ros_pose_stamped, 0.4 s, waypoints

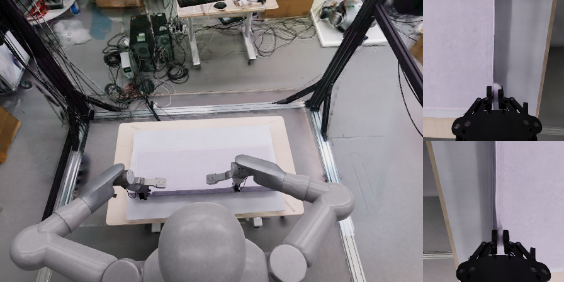R 385 -151 102, 8 4 -100, 100 0 8, 9. L 380 265 90, 7 -21 -98, -100 1 -8, 9. Camera -19 -15 1293, 48 -3 -88, -6 -100 0
right_pose: {position: {x: 0.3848, y: -0.1515, z: 0.1021}, orientation: {x: 0.705, y: 0.708, z: 0.042, w: 0.016}}
right_gripper: {position: 0.0090}
left_pose: {position: {x: 0.3801, y: 0.2650, z: 0.0901}, orientation: {x: 0.696, y: -0.710, z: 0.099, w: 0.047}}
left_gripper: {position: 0.0088}

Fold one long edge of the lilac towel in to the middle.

right_pose: {position: {x: 0.4248, y: -0.1517, z: 0.0700}, orientation: {x: 0.705, y: 0.708, z: 0.040, w: 0.015}}
right_gripper: {position: 0.0000}
left_pose: {position: {x: 0.4199, y: 0.2644, z: 0.0622}, orientation: {x: 0.696, y: -0.710, z: 0.102, w: 0.044}}
left_gripper: {position: 0.0000}
